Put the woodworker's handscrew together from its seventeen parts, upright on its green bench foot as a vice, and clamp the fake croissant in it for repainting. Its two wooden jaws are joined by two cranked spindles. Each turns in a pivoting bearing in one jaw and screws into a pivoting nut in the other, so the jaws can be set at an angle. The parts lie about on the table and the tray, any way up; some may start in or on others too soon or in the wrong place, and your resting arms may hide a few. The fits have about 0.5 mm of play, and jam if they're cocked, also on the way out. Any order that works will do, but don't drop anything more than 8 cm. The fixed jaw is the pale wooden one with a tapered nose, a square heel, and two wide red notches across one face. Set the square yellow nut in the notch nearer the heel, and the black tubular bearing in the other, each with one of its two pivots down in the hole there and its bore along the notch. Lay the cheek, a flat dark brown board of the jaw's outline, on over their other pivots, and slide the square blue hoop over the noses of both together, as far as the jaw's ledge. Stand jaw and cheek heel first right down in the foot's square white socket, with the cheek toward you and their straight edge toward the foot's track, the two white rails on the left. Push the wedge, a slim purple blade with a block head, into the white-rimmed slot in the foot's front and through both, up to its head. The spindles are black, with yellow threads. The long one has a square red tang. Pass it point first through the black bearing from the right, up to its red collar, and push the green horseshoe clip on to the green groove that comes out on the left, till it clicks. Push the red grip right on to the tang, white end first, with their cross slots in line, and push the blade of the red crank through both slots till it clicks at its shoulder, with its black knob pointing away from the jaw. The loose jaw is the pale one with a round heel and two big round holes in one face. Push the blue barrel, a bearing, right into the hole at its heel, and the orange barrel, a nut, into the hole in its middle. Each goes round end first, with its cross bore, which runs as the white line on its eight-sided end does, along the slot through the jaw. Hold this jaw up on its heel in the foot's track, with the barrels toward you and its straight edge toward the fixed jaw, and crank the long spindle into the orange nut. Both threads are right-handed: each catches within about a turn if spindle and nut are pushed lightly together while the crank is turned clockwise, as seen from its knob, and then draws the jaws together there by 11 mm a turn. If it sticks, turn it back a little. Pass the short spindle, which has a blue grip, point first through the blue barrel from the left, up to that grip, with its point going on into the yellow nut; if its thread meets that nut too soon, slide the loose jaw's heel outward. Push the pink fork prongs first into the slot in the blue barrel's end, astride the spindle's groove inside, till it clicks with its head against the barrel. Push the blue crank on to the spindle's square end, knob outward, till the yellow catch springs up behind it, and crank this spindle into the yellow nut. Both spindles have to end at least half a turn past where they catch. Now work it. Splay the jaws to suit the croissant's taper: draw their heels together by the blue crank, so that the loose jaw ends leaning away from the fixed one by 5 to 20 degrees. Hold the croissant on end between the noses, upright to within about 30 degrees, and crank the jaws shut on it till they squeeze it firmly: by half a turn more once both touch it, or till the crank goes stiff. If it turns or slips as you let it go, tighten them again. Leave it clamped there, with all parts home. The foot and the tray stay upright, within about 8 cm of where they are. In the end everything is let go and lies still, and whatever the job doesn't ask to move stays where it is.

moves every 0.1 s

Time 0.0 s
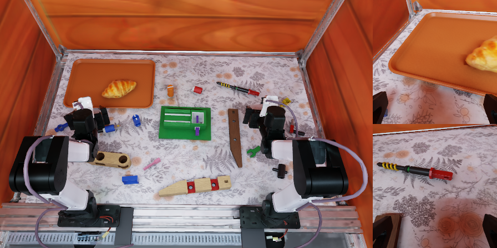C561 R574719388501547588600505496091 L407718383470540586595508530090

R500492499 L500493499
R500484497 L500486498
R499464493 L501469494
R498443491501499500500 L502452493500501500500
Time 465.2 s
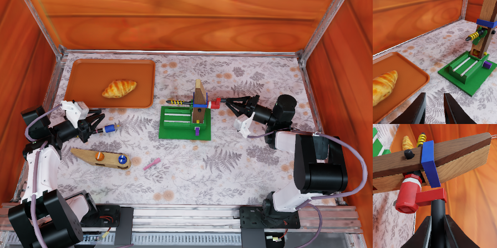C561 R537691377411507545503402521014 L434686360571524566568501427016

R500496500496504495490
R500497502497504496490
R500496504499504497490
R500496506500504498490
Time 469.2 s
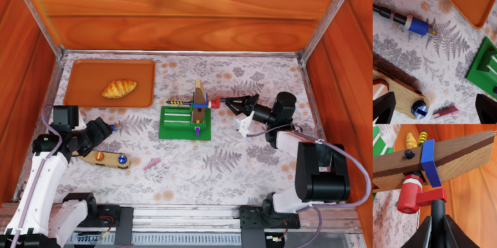C561 R536691377412512547500403524014 L432703347523584549574452548075

L491509488479477497500
L492508488479477497500
L493507488480478497500
L493507487479478497500
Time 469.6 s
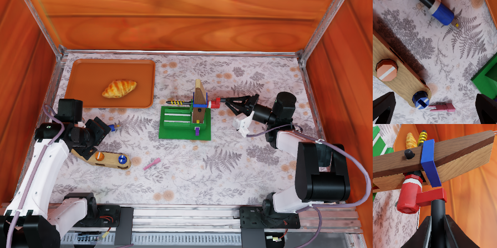C561 R536691377412512547500403524014 L431706344520592535559460570075

L493507486479478497500
L494507486478478497500
L493507485478478497500
L494507484477478497500
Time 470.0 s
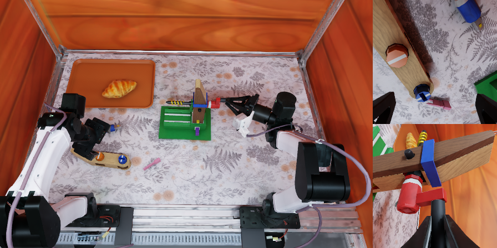C561 R536691377412512547500403524014 L431709343520596520543473586075

L494507483477478497500
L495508483477478496500
L496508482477479496500
L499511483481483496500
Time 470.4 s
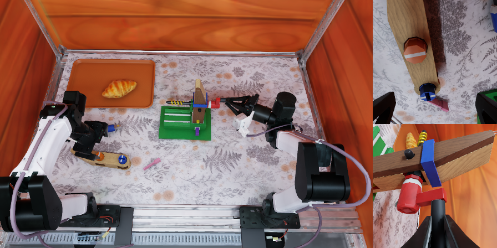C561 R536691377412512547500403524014 L429712340522597507527487595075

L501511485485487497500
L502511487489490498500
L501512487490492499500
L500512487491494499500
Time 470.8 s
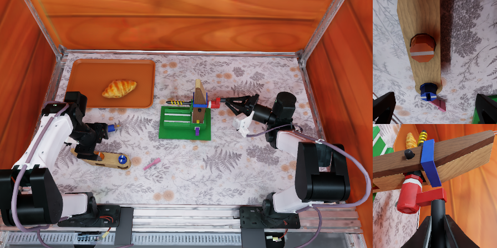C561 R536691377412512547500403524014 L430714339524597501517495598075

L500513489492496500500
L501513491494497500500
L501514492495498500500
L501514492495498501500
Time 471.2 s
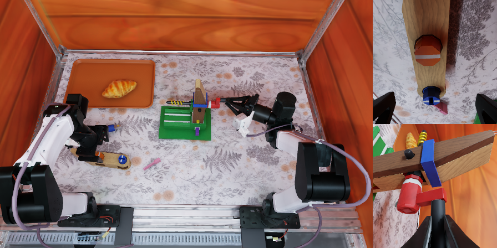C561 R536691377412512547500403524014 L430716338525597499515497599075

L500512493496498501500
L500509494496498501500
L500507494496498501500
L500506494496499501500
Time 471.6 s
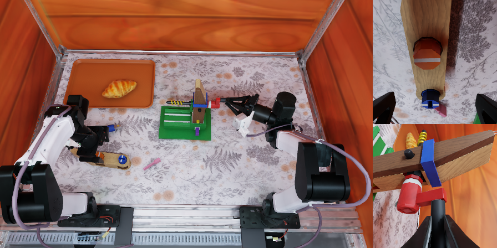C561 R536691377412512547500403524014 L431718338525597499514497599075

L500506493495499501500
L500506492495499501500
L500505493496499501500
L499503494
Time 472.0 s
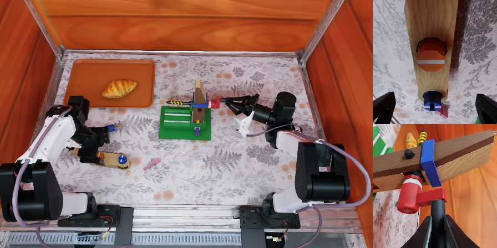C561 R536691377412512547500403524014 L431719337525597497513499599075

L499501496
L499501497
L499501497
L499500497
L499500498
L499500498
L499500498
L499500498
L499500498
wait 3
L501506498
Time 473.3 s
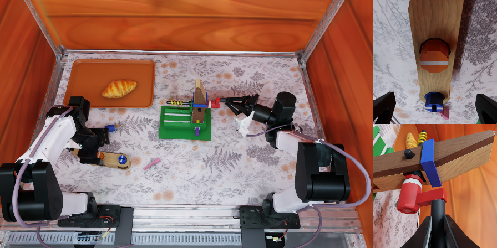C561 R536691377412512547500403524014 L431719336525597496513501599075

L504512498499501499500
L506519499
L507521505
L506518510504500499500
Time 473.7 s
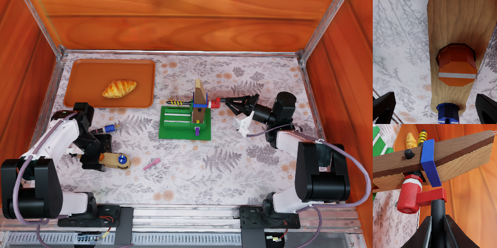C561 R536691377412512547500403524014 L432725332525596490514507599075

L506515514506500500500
L505513516507500499500
L505512515506499499500
L504511514506499499500
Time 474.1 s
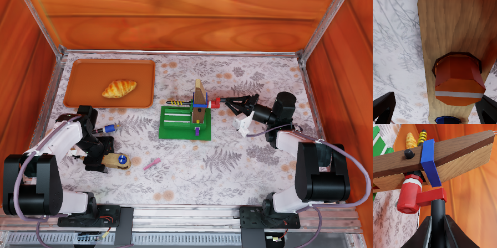C561 R536691377412512547500403524014 L433729332525596490515506599075

L504508514506499499500
L504508513505499499500
L504508513505499499500
L504508512505500499500
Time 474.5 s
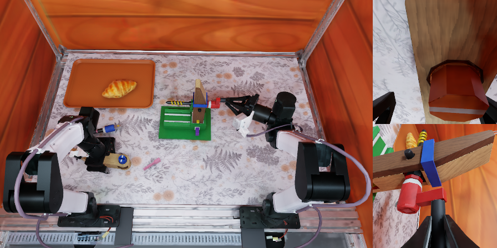C561 R536691377412512547500403524014 L434731333525597491514505599075

L504506511505500499500
L503503512505500499500
L502502512504499499500
L502501511504499499500
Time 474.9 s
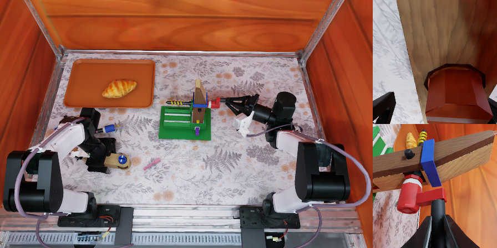C561 R536691377412512547500403524014 L434732333525597492515505599075

L502501511504499499500
L502501511504499499500
L502501509504500499500
L502500507
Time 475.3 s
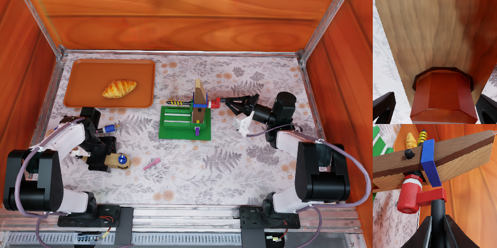C561 R536691377412512547500403524014 L434733334525597494514503599075

L502499504
L501499502
hold
hold
hold
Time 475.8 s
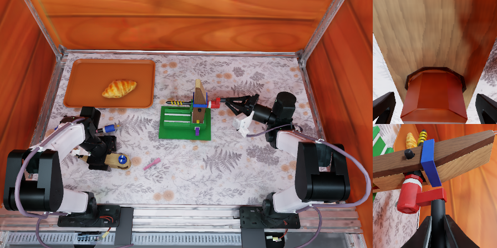C561 R536691377412512547500403524014 L434733335525597495514501599075

L500500500500500500460
L501500500500500500460
L500500500500500500460
L500500499500500500460
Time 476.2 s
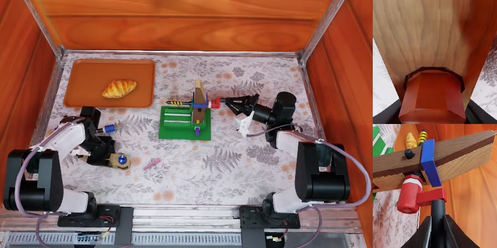C561 R536691377412512547500403524014 L434733336525597495514501599042

L500499499500500500460
L500500499500500500460
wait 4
L500495499
L500490499
L500478499
L500466500
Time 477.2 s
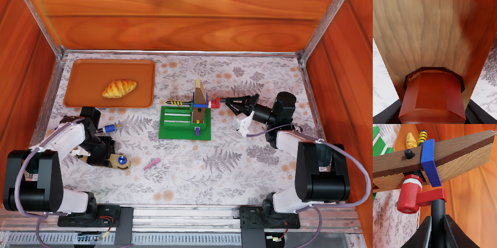C561 R536691377412512547500403524014 L434732335525597495514502599042

L500454505502503501490
L501449510505506503490
L501451513508511506490
L501455514511515508490
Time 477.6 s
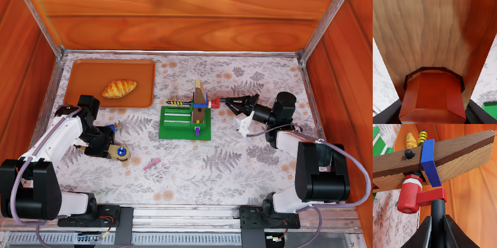C561 R536691377412512547500403524014 L436720339524597499518497598042

L502464515513516512490
L504470517516517514490
L507478519518517516490
L508481523520515516490
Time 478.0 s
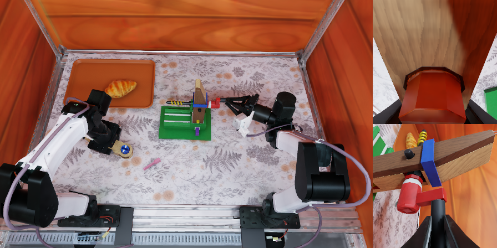C561 R536691377412512547500403524014 L440714341513599505538490592042

L509482530524514517490
L510481536527513516490
L511480540529513516490
L511480541529512515490
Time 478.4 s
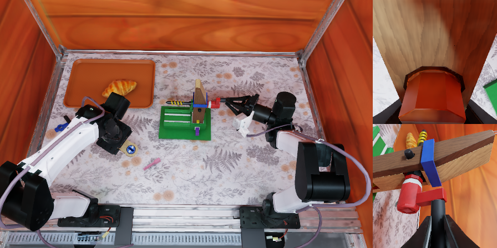C561 R536691377412512547500403524014 L445713345502599517553484583042

L511480540529512515490
L511481540530512516490
L511482540530513516490
L512481541530513516490
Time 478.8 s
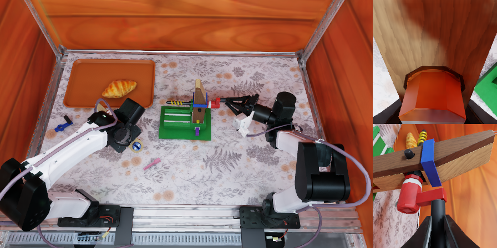C561 R536691377412512547500403524014 L451712351494592538570477568042

L513479543530512516490
L515478543531512516490
L516478543531512516490
L516477543531512516490
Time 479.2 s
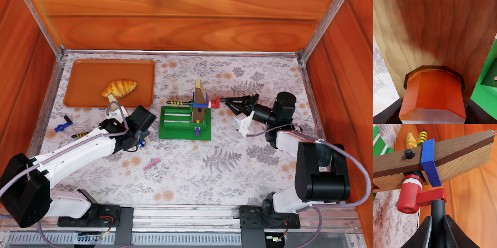C561 R536691377412512547500403524014 L455712356490584553581476553042

L517474544532512516490
L518471544532512515490
L519469543533512514490
L520467542533512514490
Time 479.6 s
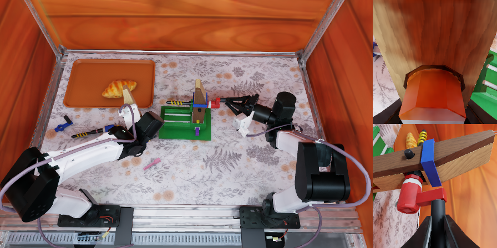C561 R536691377412512547500403524014 L461712363489570570593482532042

L522465542534511513490
L523463541534511512490
L523460541535511511490
L523457539535511510490
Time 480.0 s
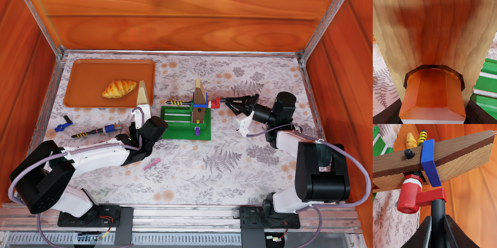C561 R536691377412512547500403524014 L467714369494556583599494511042

L523457537534510508490
L523457535533508506490
L518456529528504501490
L513460523524501497490
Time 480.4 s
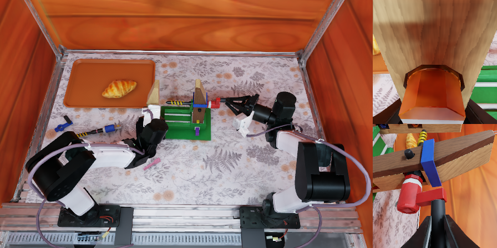C561 R536691377412512547500403524014 L472714375500544590600505498042

L509463519521498494490
L507469516519497494490
L505474514517497494490
L504472513516497493490
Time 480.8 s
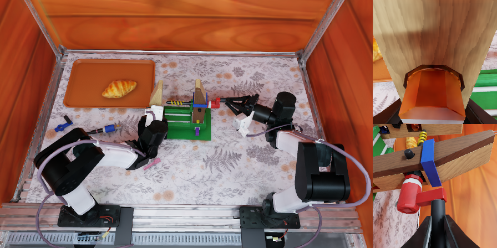C561 R536691377412512547500403524014 L474715377502538593600508494042

L503471513515496492490
L503471512514495491490
L503473512514495491490
L502473511513495492490
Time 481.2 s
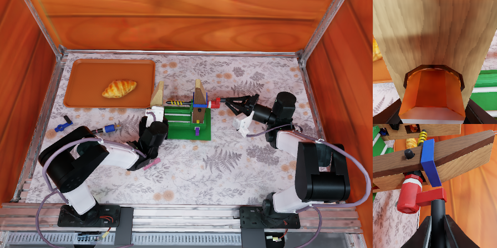C561 R536691377412512547500403524014 L474716377503536593600508494042

L501472511513495492490
L501469510513495492490
L501469510513495492490
L501470510513495492490
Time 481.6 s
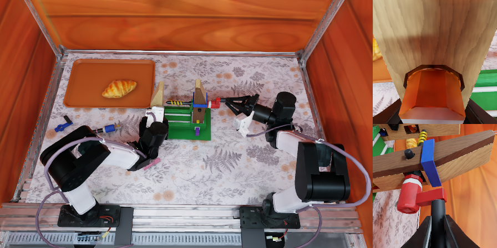C561 R536691377412512547500403524014 L474716377503536593600507494042

L501470510513495492490
L501472510512496492490
L502475508510497493490
L503480507508498494490
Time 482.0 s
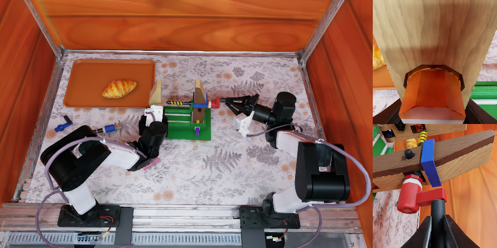C561 R536691377412512547500403524014 L474712379500529596600506498042

L504484505506499494490
L504488504504500495490
L504492503503501496490
L504495502
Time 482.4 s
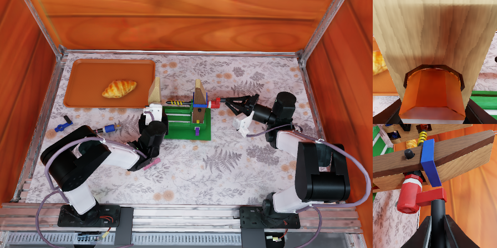C561 R536691377412512547500403524014 L474709380500525597600502500042

L503497501
L503499501
L502501501
L502501500
L502501500
L502501500
L502500500
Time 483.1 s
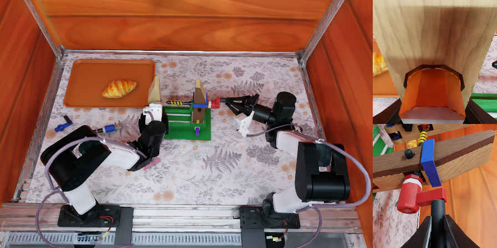C561 R536691377412512547500403524014 L474709380500524597600501499042

hold
hold
hold
hold
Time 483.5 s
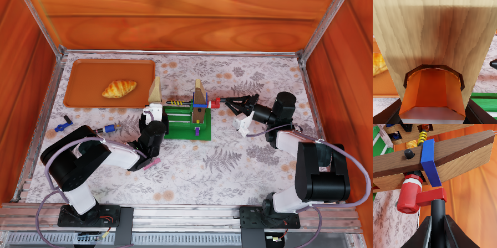C561 R536691377412512547500403524014 L475709380501525597600501499042

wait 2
L503501500
L506501499499500500490
L505502499
L506504498
L505507497497499502490
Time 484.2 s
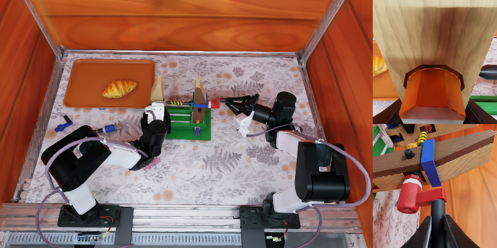C561 R536691377412512547500403524014 L477707380503523597600500497042

L503508497497498502490
L500508497497498502490
L496507498498497501490
L494507498498496501490
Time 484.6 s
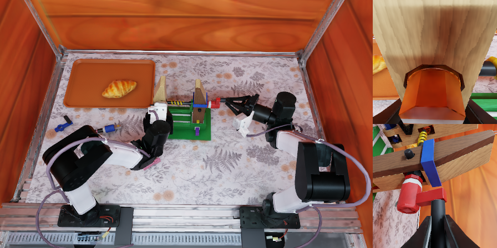C561 R536691377412512547500403524014 L479708380504525597600501496042

L495506498498496501490
L495506498498496501490
L495505499499497501490
L496503500
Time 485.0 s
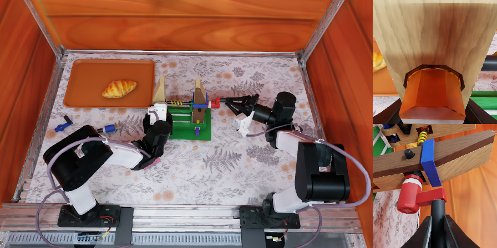C561 R536691377412512547500403524014 L478709379502526597600501498042

L497502500
hold
hold
hold
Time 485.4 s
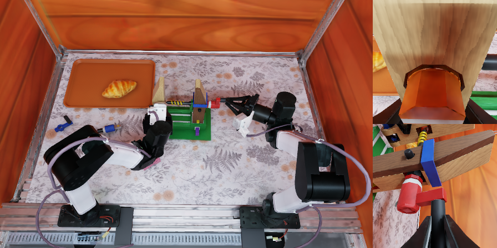C561 R536691377412512547500403524014 L478709379500526597600501499042

hold
L502501500
L505501500
L508501500
L511499500
L511499500501502499490
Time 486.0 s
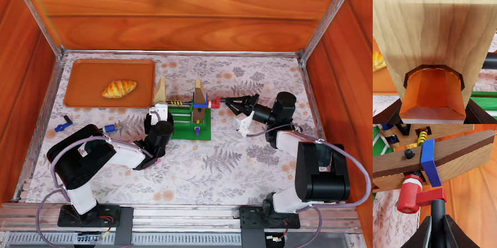C561 R536691377412512547500403524014 L479710380499526597600502500042

L512500499
L512500499
L512499499
L513498499
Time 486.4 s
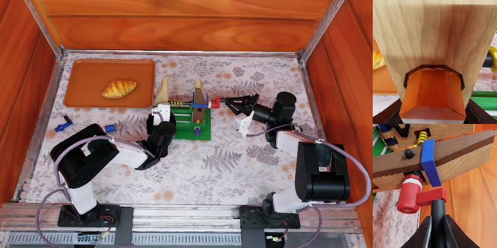C561 R536691377412512547500403524014 L481710380499525597600502500042

L514499499
L513499499
L512499499
L512499499
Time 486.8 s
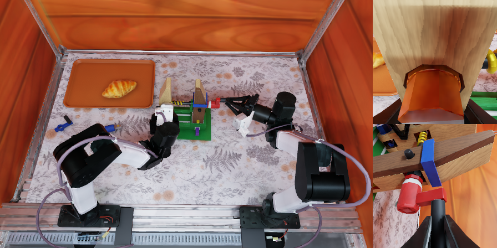C561 R536691377412512547500403524014 L484710379501525597600501499042

L510500500
L510501500
L510501499
L509501499
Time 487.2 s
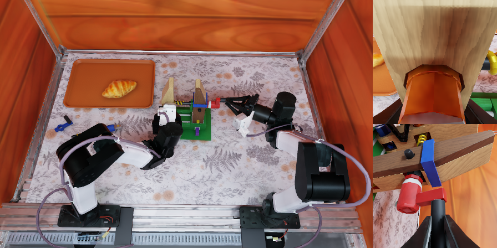C561 R536691377412512547500403524014 L486709379500524597600501499042

L510501499
L511501500
L511501500
L511501500
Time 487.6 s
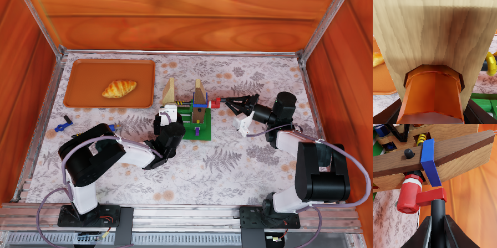C561 R536691377412512547500403524014 L486709379498524597600501502042

L510501500499504500490
L510501500499504500490
L511501500499504500490
L510501500499504500490
L510501500499504500490
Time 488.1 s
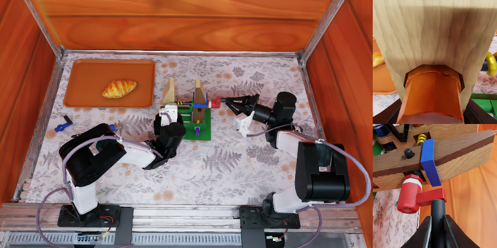C561 R537691377413512547500403524014 L486709379497524597600501502042

L510501500499505500490
L510501500499505500490
R501499502501501500490 L509501500499504500490
R502497505 L508501500499504500490
R502496507502502499490 L508501500499504499490
R503495510503503499490 L508501500499505499490
R503493512503503499490 L507501499499505500490
R503493512503503499490 L507501499499504500490
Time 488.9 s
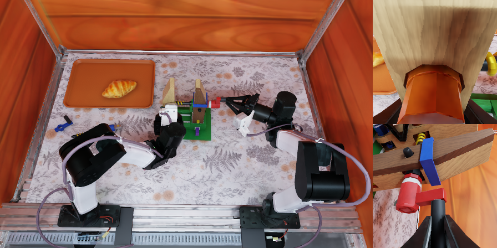C561 R537690377413512547500403524014 L486709379497524597600501502042

R503495513503503499490 L506500499499504500490
R503497514503503499490 L506500499499504499490
R503498516503503499490 L506501499499504499490
R503499516502503499490 L505501499499504499490
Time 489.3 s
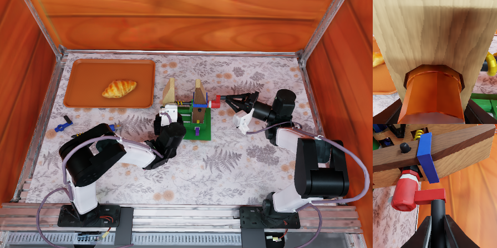C561 R537690380412511547500403524014 L486709379498524597600501502042

R503501516502503499490 L505500499499504500490
R503502516502503499490 L504500499499504500490
R503503516502504499490 L503500499499504500490
R504503515501504499490 L503500499499504499490
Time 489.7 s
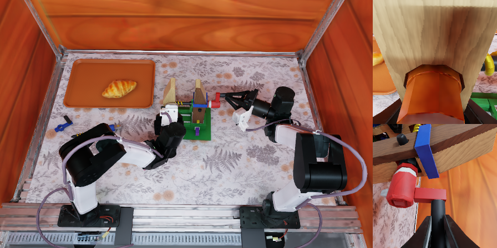C561 R536691383413511547500403523014 L487710379499525597600501500042

R504505513501504499490
R503507512500503499490
R503509511 L499499499
R503510510 L498499499
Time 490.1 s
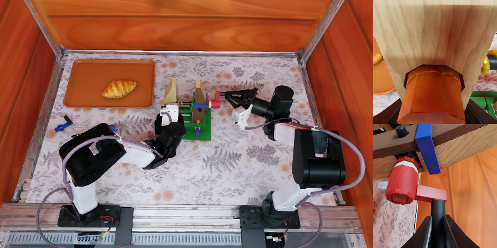C561 R536692384413511548500403523014 L488710379501525597600501499042

R503512509499503499490 L498499499
R503513508498502499490 L498499499
R503514508497502499490 L498499499
R503515507497501500490 L498499499
